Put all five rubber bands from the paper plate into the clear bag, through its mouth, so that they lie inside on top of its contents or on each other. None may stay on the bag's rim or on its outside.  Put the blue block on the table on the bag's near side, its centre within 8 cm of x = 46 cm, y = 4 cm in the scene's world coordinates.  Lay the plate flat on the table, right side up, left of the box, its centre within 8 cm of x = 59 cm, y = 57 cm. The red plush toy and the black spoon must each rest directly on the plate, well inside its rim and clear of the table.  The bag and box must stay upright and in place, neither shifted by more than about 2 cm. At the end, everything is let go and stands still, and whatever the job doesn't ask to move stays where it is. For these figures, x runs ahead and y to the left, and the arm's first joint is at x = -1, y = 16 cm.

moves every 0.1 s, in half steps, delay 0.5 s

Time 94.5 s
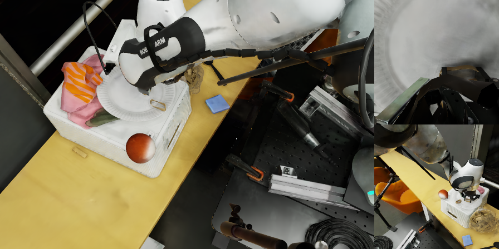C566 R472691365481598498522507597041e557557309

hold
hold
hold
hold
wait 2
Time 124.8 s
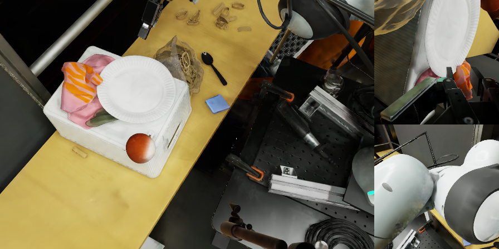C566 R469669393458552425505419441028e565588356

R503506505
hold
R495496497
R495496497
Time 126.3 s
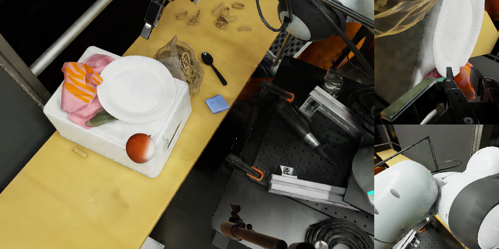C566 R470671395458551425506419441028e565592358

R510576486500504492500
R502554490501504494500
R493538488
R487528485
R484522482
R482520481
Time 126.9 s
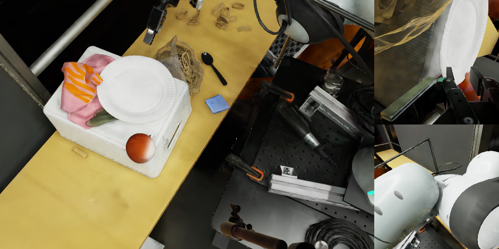C566 R472678393459551424503418443028e565594358

R483518484
R488514491
R491512494
R493512494
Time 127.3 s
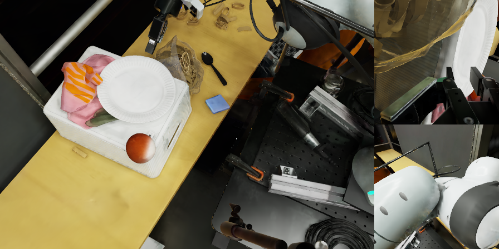C566 R472684391460551424501417444028e564596357

R491514494
R490514491
R489512493
R493510496
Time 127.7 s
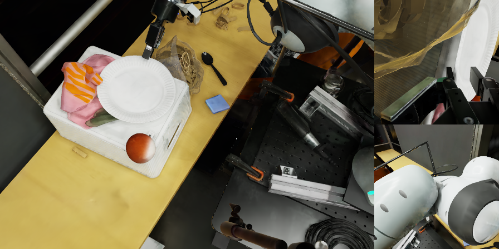C566 R470686387461552424501417443028e563596355

R496506501505500503500
R497506503505500503500
R499504506505502503500
R499504506505502503500
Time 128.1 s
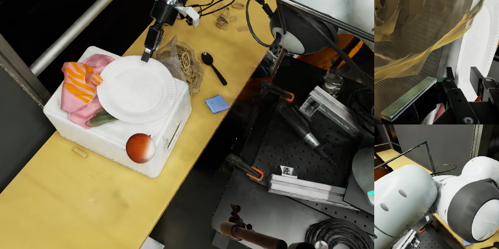C566 R469687385460552424500417444028e562596355

R499502504
hold
R500496500
R500494500
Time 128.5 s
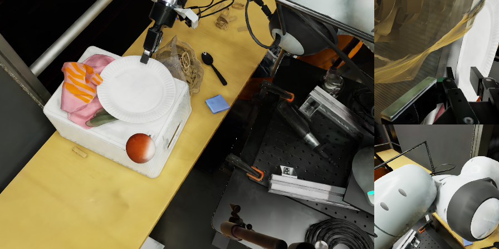C566 R468688385460552424500417444028e562596354

R500492500
R500494500
hold
hold
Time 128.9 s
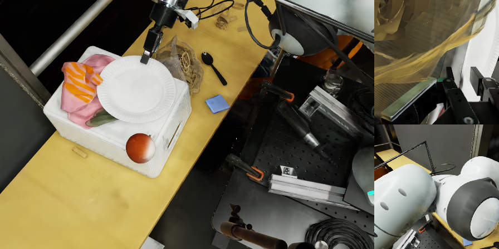C566 R468689385459553425501419442028e561596354

hold
hold
hold
hold
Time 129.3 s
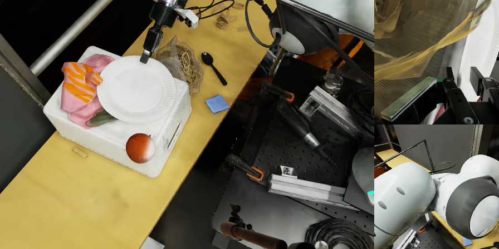C566 R468688385459553426501419442028e561595354

hold
R500502500500498500472
R500502500500498500472
R500502500500498500476
R500502500500498500485
R500502500500500500491
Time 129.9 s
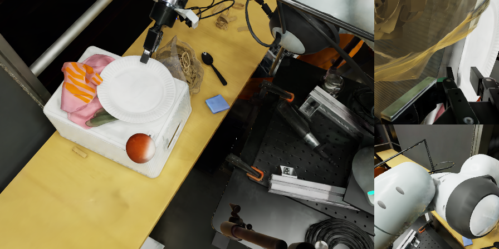C566 R468688385459553426501419442028e561595354

R502502500500500500491
R502504500500500500491
R502504500
hold
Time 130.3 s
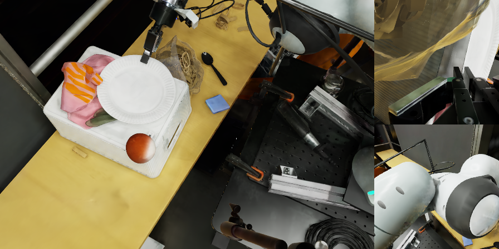C566 R468688385459553426501419442008e561595354

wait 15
R504488501496500493491
R506474501491500486491
R508458500487500478491
R510446500482498473492
R521444499484498471493
R531446499488498472495
R547452495494498476500
R559448488496500481500
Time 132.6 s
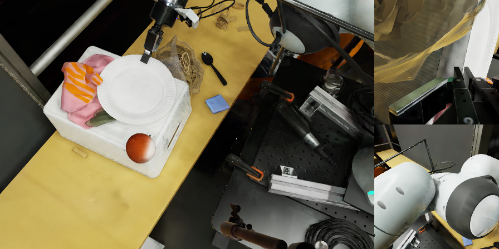C566 R468687385459552425499417444007e562595354

R565420479503504480500
R565388469507508481497
R564354458511510480497
R547374458510510486497
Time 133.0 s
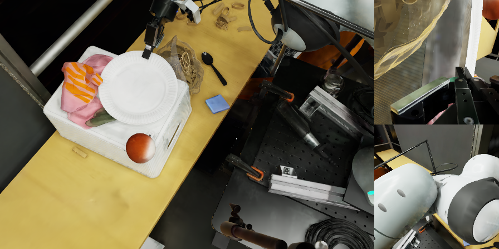C566 R471682384464549421493414450003e563594355

R549368452510512486497
R554368449510514484497
R562362449511516482497
R557366450510518484497
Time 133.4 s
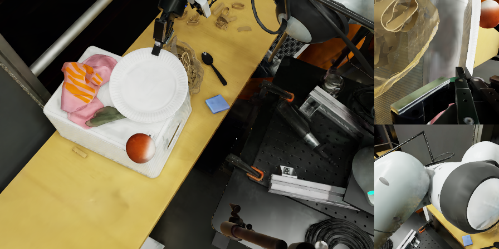C566 R478676385466553422485415449003e563585352

R551374453508516485497
R539408460503514488497
R526440469500510492497
R518466478499508494497
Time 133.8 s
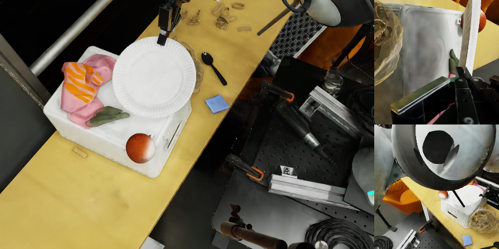C566 R484661381467560427480420444003e565565343

R512478484499506494497
R507478487499506494497
R505474489499504494497
R502472490499504496497
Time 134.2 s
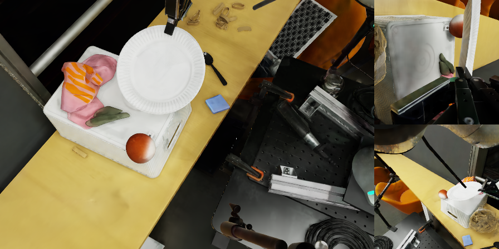C566 R490647377467565431474424441003e571551335

R501476494
R502486499
R502496500
R502504500
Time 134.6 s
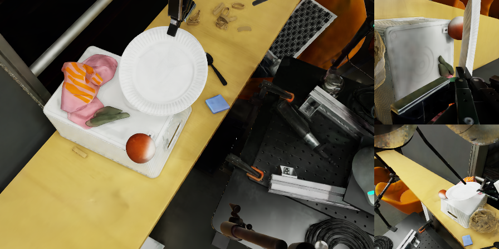C566 R491647376466565432472424442003e572548333

R500508500
R498506501
R498504501
R495502503
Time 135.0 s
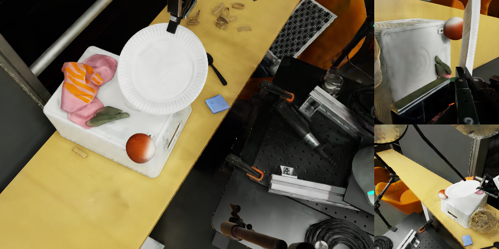C566 R491643375466565432470424442003e574546332

R495502503
R495502503
R495502503
R497502503
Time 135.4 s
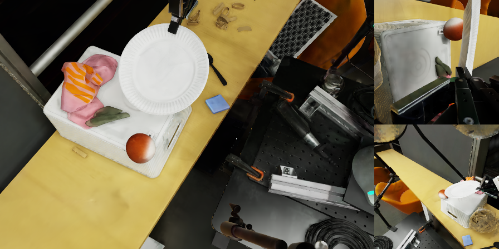C566 R492643375466565432469424443003e574546332

R488502499501500502497e496502499
R463504485500504508497e496500493
R427504462500508516497e494496484
R387502431498516524497e494492474
R361502402497524530497e497486462
R353502378494530532497e502478451
R359498359492538531497e510470443
R381500347489542526497e518462436
R412506339489548518497e526458434
R451520336490550508497e535454434
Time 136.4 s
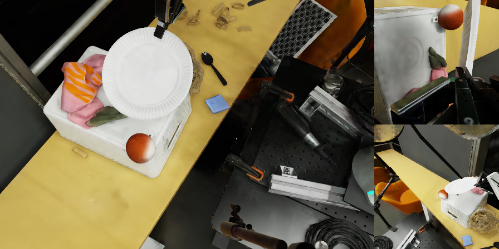C566 R483643372461564434471423443003e573546330

R493534336490550498497e540452436
R535548340493548486497e544454437
R572556349495544478497e547456442
R600560362498538473497e550458448
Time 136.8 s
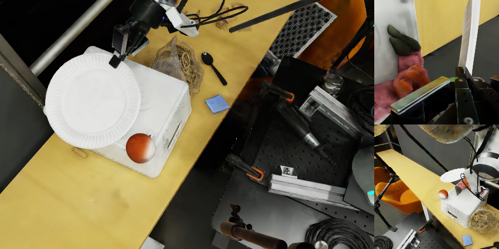C566 R456646349439555442473417451003e571544321

R616556380501532471497e550462457
R618548403500526473497e545466466
R608534429501520478497e541470475
R582518458501514486497e534476486
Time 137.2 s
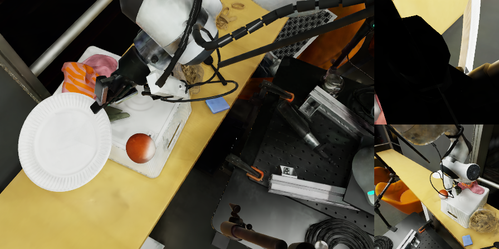C566 R448653326428553455462416462003e572541312

R553502484502508492497e528482496
R533492502502506499497
R519488507
R515488506
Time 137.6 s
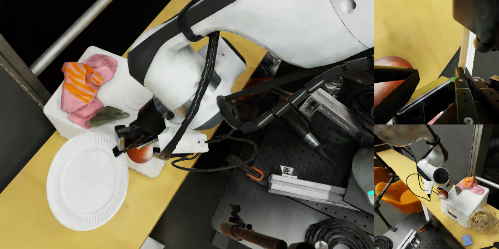C566 R461664305431564467443423470003e576537304

R515490506
R516490504
R514490503
R510490502
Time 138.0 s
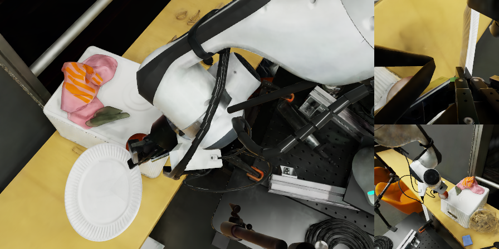C566 R469668299434569471436428473003e578536302

R504494501
hold
hold
R498504500
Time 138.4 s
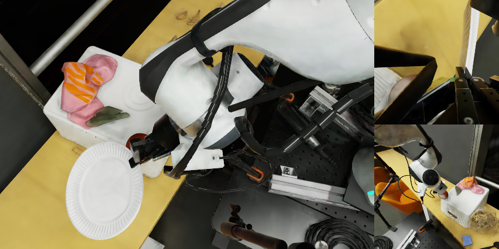C566 R470667299434569472436428473003e579535302

R498504500
R498504500
R498504501
R498504501
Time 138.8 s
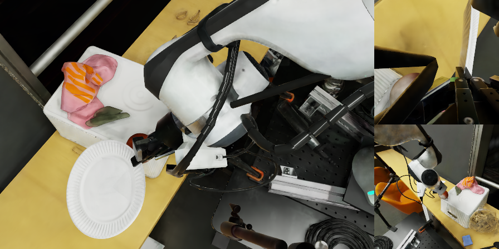C566 R471666300433569472437427473003e581534302

R498504501
R498504500
R498504500
R490530489
R482556479
R475580469
R464594460
R459602457
R462576470
R462574472
R459574474
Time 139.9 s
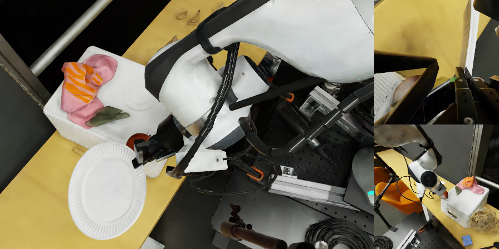C566 R472669299433569473436428474003e579536302

R456580471
R464566479
R464572477
R463578476
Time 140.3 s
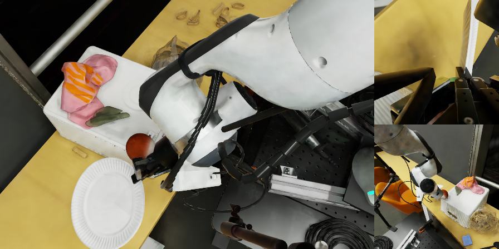C566 R469681293434570472435428474003e570543300

R459582474
R463586475
R464588479
R470580487
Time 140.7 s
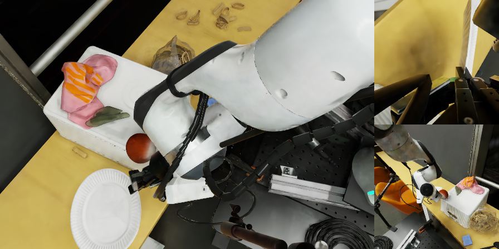C566 R466691289434570472435428474003e563550298

R473574493
R478568499
R481564502
R483546502501498502514
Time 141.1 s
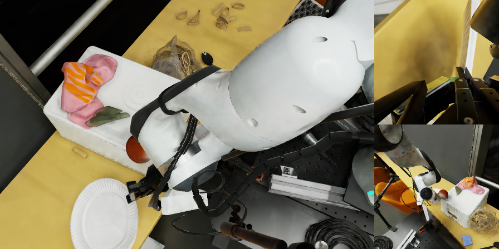C566 R464702284434570472435428475003e557558295

R483528502501498502513
R485514503501498502511
R485506503
R487504501
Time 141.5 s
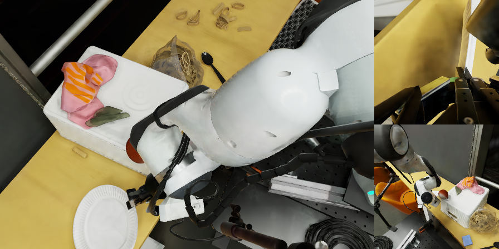C566 R462712283434570472435428475003e552566294

R489504502
R494506501
R497506497
R499504498
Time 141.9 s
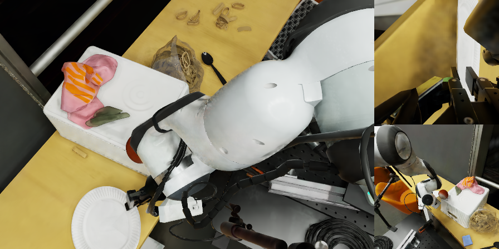C566 R461716283434570472435428475016e550570293

hold
hold
R500512500
R502526500
